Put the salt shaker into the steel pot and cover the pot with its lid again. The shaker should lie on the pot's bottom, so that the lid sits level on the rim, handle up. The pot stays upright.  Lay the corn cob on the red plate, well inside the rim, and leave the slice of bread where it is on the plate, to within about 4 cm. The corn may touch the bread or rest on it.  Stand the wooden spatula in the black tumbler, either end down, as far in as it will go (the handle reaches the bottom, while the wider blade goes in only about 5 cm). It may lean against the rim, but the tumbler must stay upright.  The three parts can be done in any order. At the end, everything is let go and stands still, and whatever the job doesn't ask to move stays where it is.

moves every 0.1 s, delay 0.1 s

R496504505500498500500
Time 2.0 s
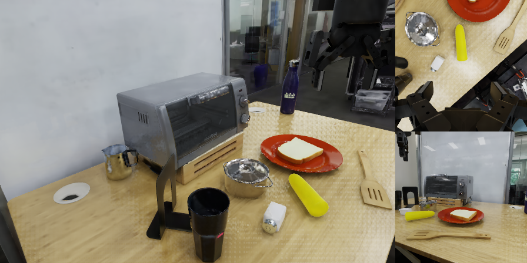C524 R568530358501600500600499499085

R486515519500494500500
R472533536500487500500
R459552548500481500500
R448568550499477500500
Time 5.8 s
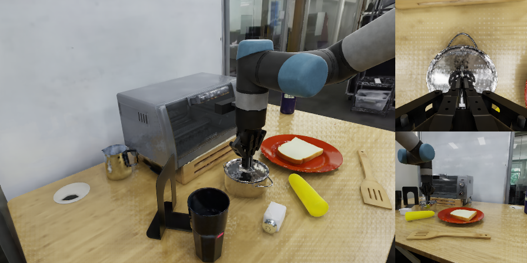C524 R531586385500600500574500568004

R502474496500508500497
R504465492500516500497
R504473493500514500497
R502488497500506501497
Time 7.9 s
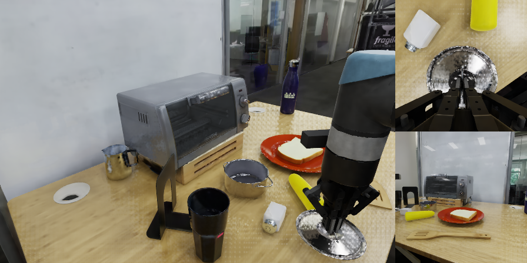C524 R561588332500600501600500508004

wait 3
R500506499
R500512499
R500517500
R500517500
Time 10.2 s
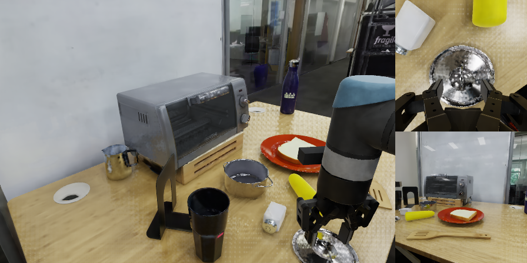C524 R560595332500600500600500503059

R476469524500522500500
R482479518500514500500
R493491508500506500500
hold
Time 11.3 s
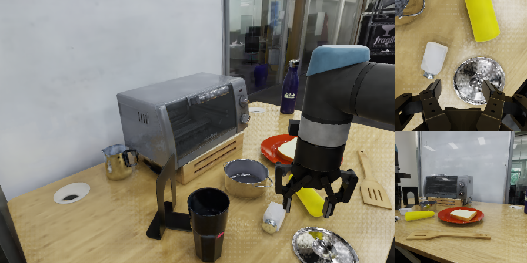C524 R552586341501600500596499473062

R473507527500525500500
R475508524501522500500
R482507517501515501500
R491504508501507501500
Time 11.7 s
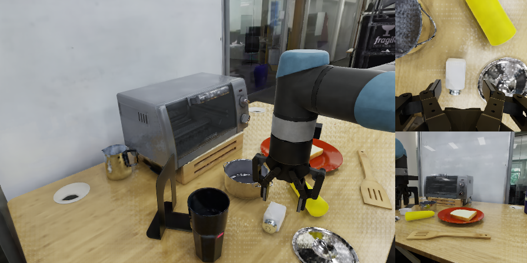C524 R543589350501600500585499447062

R497501503
hold
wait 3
R500506500
R500512500500499500500
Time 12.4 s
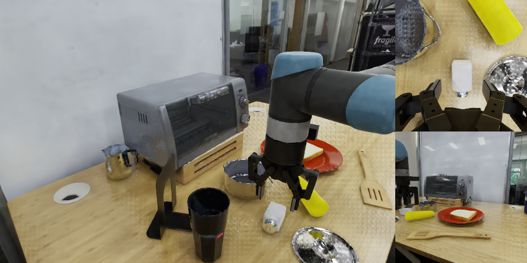C524 R542590351500600501583500444062

R500516500
R500517499499498500500
R501517499
R501514498499499499487
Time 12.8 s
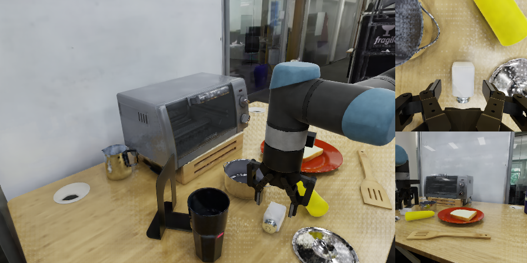C524 R541595351500600500584500445062

R501511499500500499487
R501507498500500500488
R501505499
R501502499500500500460
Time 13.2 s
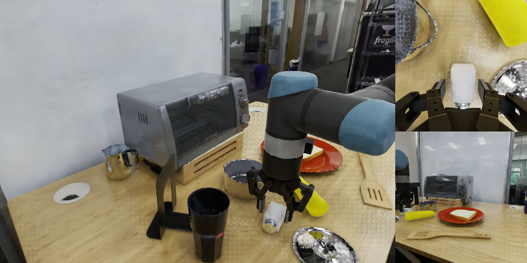C524 R542598351500600500584500446049

R501501499500500499460
R501500499500500500460
R501499499500500500466
R501494499500500500467
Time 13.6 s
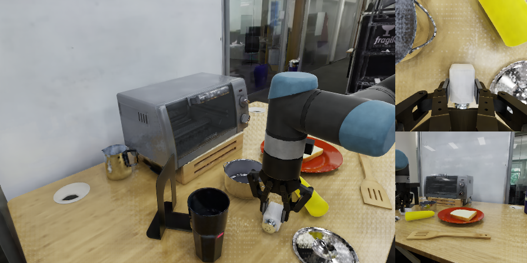C524 R542598351500600501584500446034

R500489499500500500467
R499476503500491500490
R498466507500483500490
R496453515500477500490
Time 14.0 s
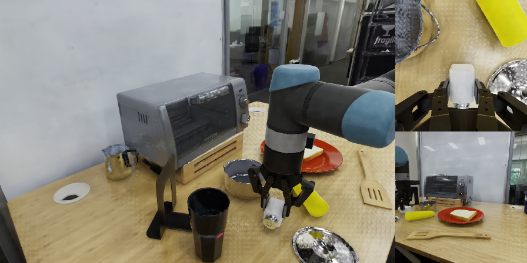C524 R542593351500600500587500451034

R495447519500478500490
R496463514500486500490
R499484506500494500490
hold
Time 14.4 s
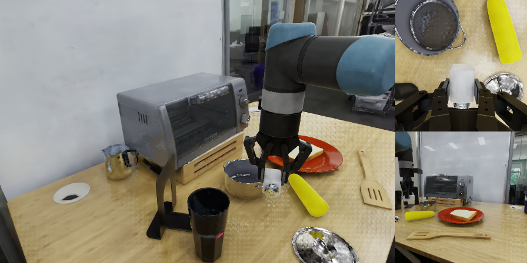C524 R540578357500600500596500472034

hold
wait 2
R494499518
R483502559500498500490
R475509596500496500490
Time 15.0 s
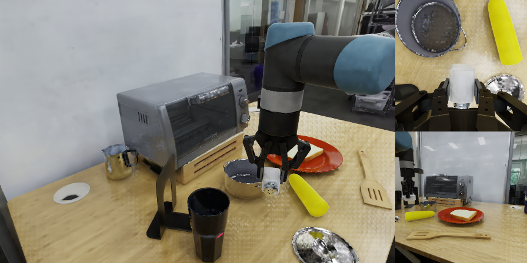C524 R539578361500600500596500472034

R479513591500496500490
R489510550
R497504514
hold
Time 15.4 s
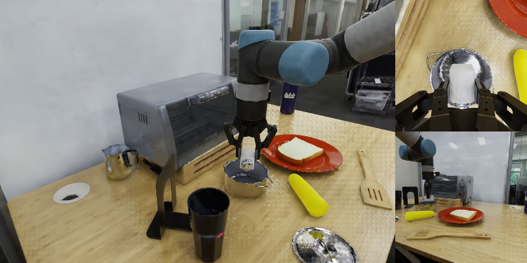C524 R532581387500600500597500476034

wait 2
R500506500
R500512500
R500517499
R500518499
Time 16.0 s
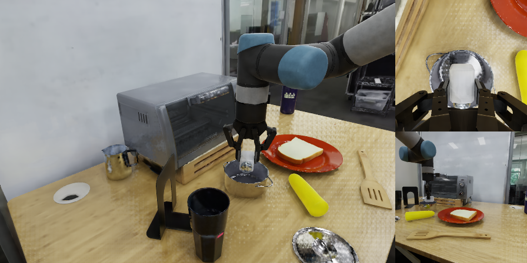C524 R532584387500600500597500476034

R500516498
R500516498
R500516498
R500518498
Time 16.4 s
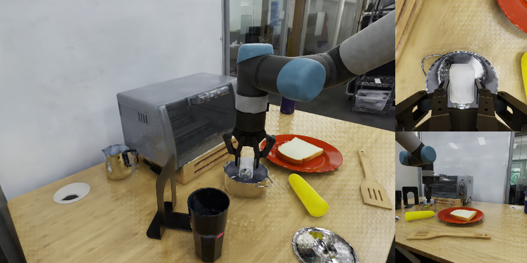C524 R532589387500600500597500476034

R500518498
R501516497
R501512498
R500510498
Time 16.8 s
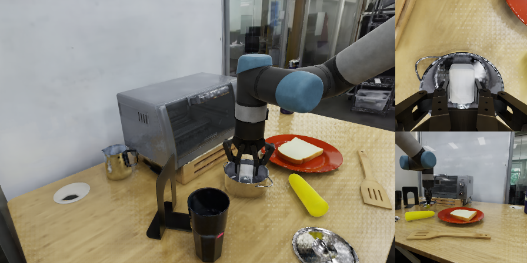C524 R532594386500600500597500476034

R500507499
R500506498
R501503498500500500514
R501502498500500500513
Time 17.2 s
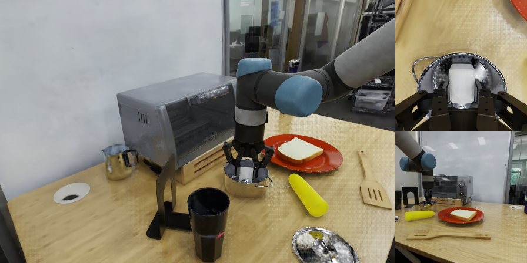C524 R532596386500600500597500476034

R501501499500500500513
R500500499500500500509
R500496499
R500491499
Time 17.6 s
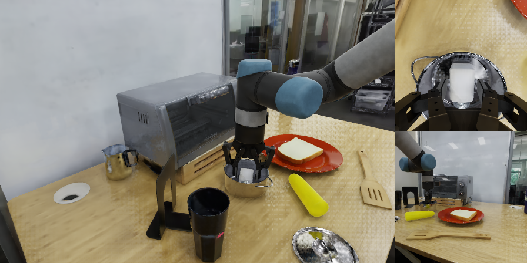C524 R532597386500600500597500476046

R500479500
R500469500
R505460490500492500500
R511459480500484500500
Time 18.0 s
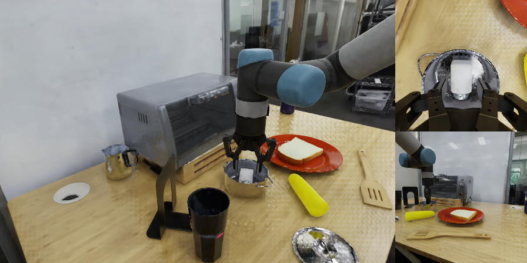C524 R532589385500600500597500477046

R509472483501486500500
R504488493501494500500
hold
hold
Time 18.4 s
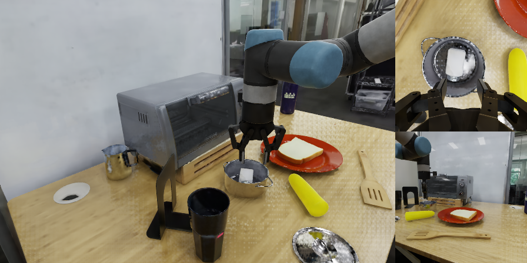C524 R535581381500600500599500490046

hold
R503499492
R513498473500497500500
R526500448500494500500
R538504427500492500500
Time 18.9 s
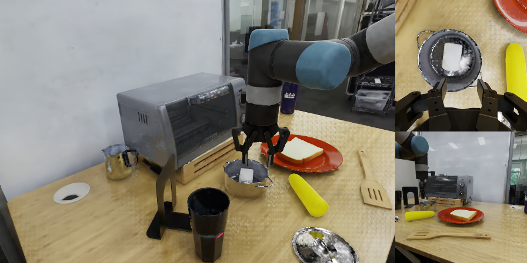C524 R538581375500600500600500492046

R544512414500491500500
R546521412500491500500
R542527420500491500500
R534527436500493500500
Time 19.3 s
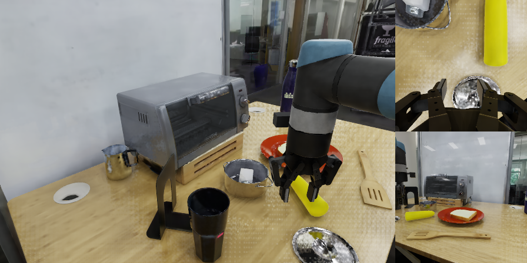C524 R554586345500600500600500502046

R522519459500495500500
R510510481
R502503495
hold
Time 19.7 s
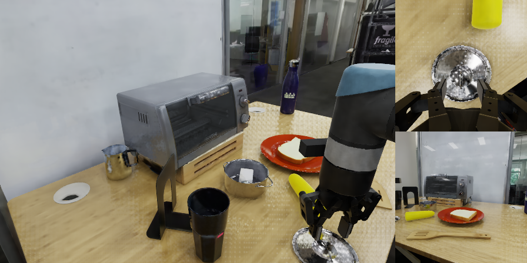C524 R561592332500600500600500508046

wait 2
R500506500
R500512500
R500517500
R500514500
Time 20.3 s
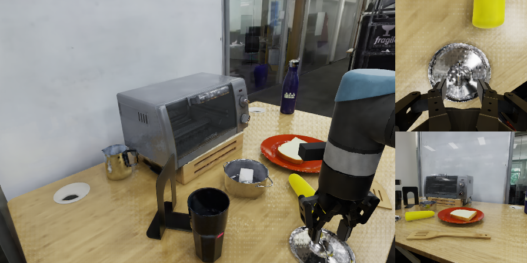C524 R561595332500600500600500508046

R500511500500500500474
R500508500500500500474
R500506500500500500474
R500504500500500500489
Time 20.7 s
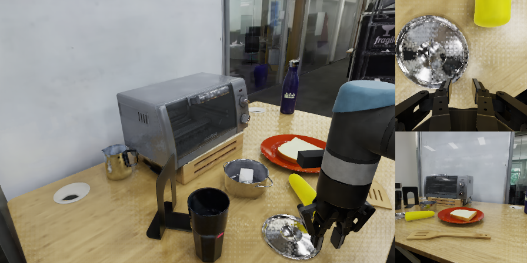C524 R561599332500600500600500508026

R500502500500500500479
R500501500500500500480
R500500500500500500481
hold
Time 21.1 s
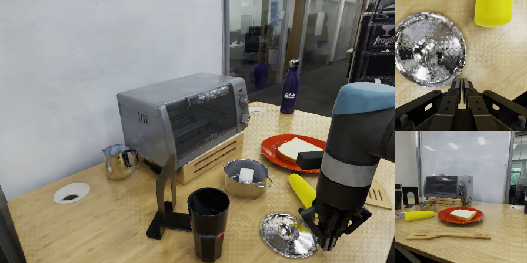C524 R561599332500600501600500508003

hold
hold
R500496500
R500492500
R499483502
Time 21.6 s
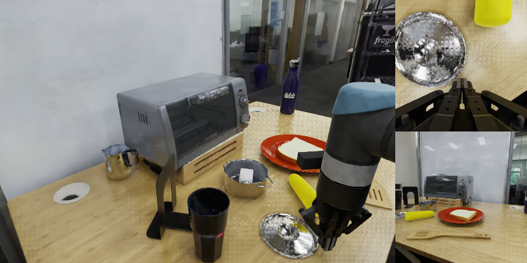C524 R561599332500600500600500508001

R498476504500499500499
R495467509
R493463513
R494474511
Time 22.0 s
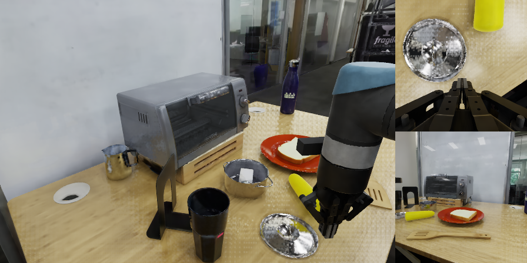C524 R560590333501600500600499509001

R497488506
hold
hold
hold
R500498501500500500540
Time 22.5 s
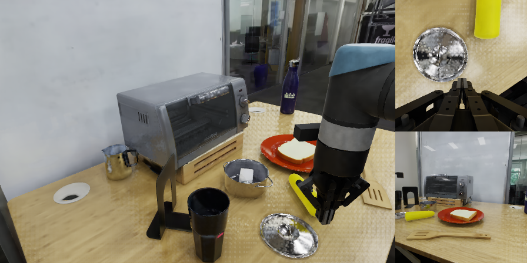C524 R559585335500600500600500509001

R500497500500500500540
R500494500500500500540
R500491500500500500530
R500488500500500500518
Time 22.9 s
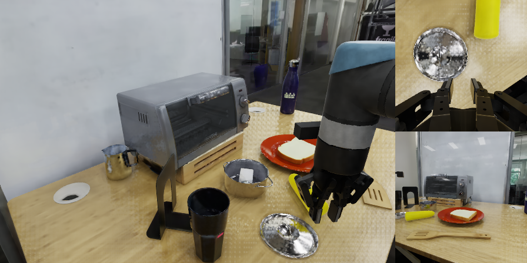C524 R559584335501600500600499509034

R500486500500500500505
R500490500
R500495501
hold
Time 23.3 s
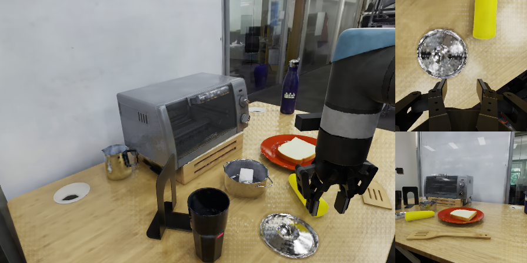C524 R559580335501600500600499509045

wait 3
R492506506
R476522517500502500500
R461538524500504500500
R463539520500504500500
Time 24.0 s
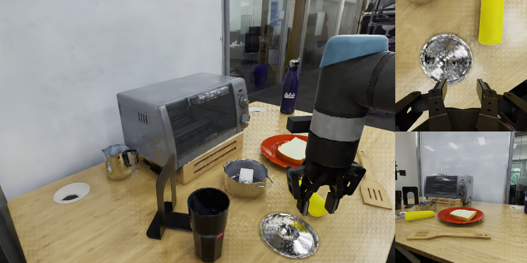C524 R554585339500600500600500508045

R479522509
R494507502
hold
hold
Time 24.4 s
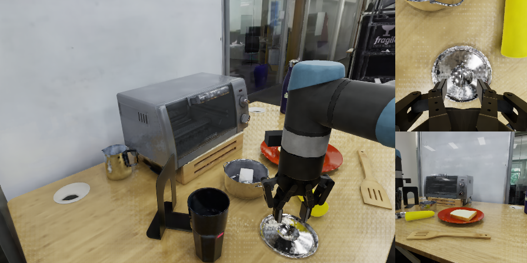C524 R547592343500600500600500505045

hold
R500506499
R500512499
R501517499
R501515499
R501512498500500500475
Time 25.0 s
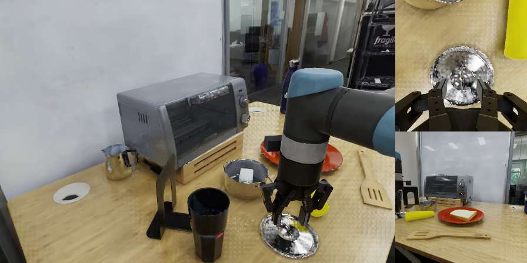C524 R547596343500600501600500505045

R500509499500500500475
R501507498500500500475
R501505499499500500490
R501503498499500500480
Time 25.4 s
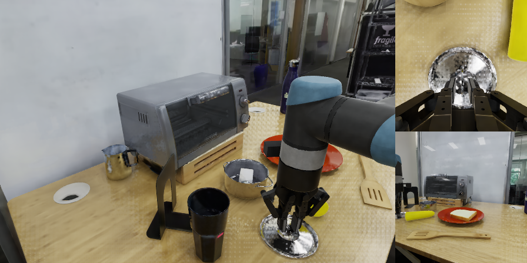C524 R547599343500600501600500505020

R500502499500500500480
R500501499500500500481
hold
R501501498
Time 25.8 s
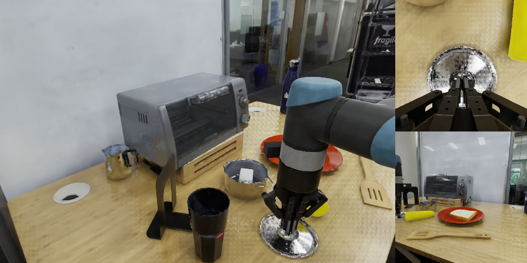C524 R547599343500600501600500505004

R501500499
R501496499
R501491499
R498481506500499500496
R495474513500497500497
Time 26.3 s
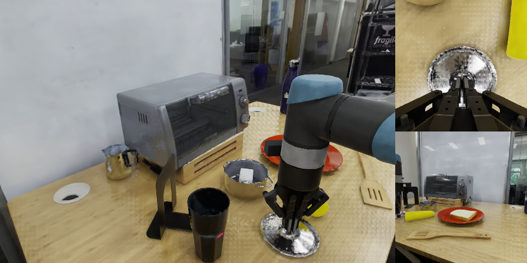C524 R547597343500600500600500505004

R491468525
R488466533
R486465539
R486465539
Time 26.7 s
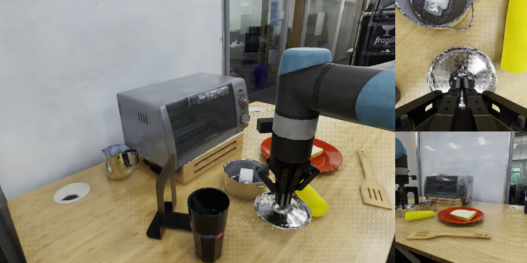C524 R544586351500600500600500508004

R492478524
R497490511
hold
hold
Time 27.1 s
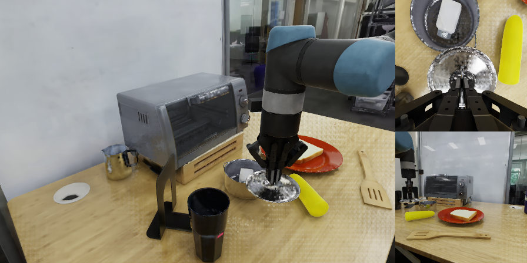C524 R541579359500600500600500508004

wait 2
R493499516
R480500551
R469504583
R473508579
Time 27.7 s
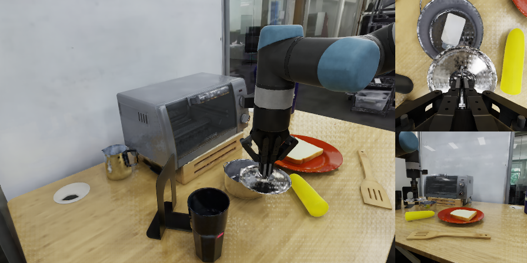C524 R536579370500600500600500508004

R486506543
R497502512
hold
hold
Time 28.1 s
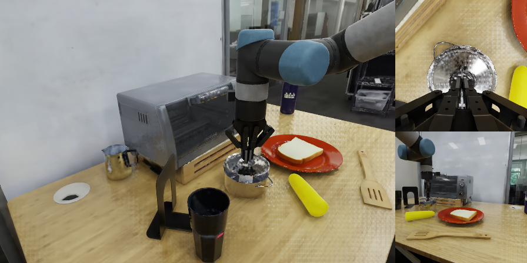C524 R531581385500600500600500508004

hold
R500506500
R500511500
R500513500
R500510499
R500509499
